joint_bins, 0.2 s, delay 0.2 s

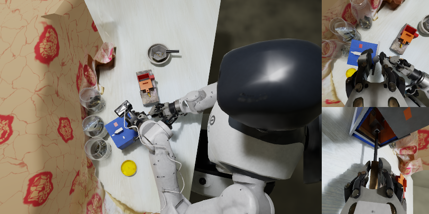R joints -104 -70 62 -112 -132 -6 22, 374 -79 67, 84 33 -42, 54 -45 71, 22. L joints 44 -68 -37 -113 56 29 -71, 449 -14 230, 59 -39 -71, -55 -84 0, 18. Camera 269 191 1206, 6 -27 -96, -98 -20 0

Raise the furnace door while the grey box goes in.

115 136 137 120 138 128 122 0 125 130 131 128 124 131 131 0
